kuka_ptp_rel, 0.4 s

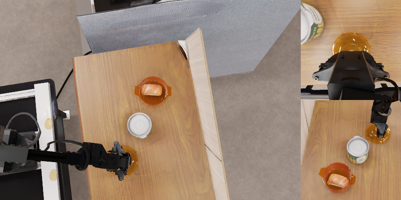R joints -12 8 32 0 47 -15, 280 -57 29, 2 -1 -100, 3 -100 1, 37. Camera 364 -52 915, 2 17 -99, 99 -12 0

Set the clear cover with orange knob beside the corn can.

PTP_REL {A1 1.20, A2 -3.91, A3 -4.20, A4 -0.14, A5 8.34, A6 2.99}
GRIP(38.0)
